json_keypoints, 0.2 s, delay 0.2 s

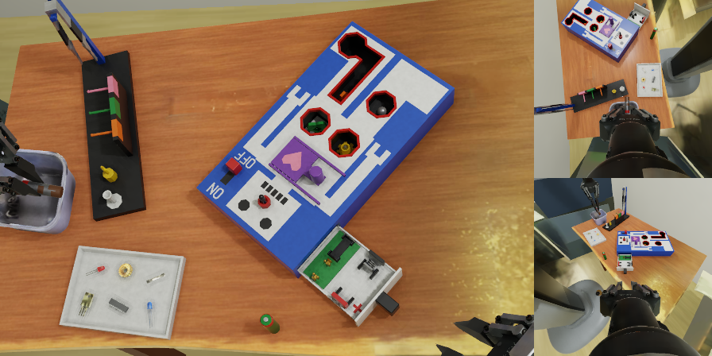R 279 -223 113, 36 46 -81, 78 -63 -1, 25. L 438 252 95, 0 -18 -98, -100 9 -1, 13. Camera 152 -199 850, 36 21 -91, 8 -98 -19
{"right": {"points": [235.3, -278.1, 210.8, 261.0, -209.0, 113.5, 296.2, -237.2, 113.2]}, "left": {"points": [438.3, 273.6, 213.1, 421.3, 253.3, 94.9, 454.6, 250.4, 95.3]}}

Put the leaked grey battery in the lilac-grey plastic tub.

{"right": {"points": [235.1, -277.9, 210.8, 260.4, -208.5, 113.4, 296.5, -237.5, 113.2]}, "left": {"points": [446.7, 296.5, 204.9, 433.9, 276.8, 86.8, 453.7, 274.1, 86.8]}}
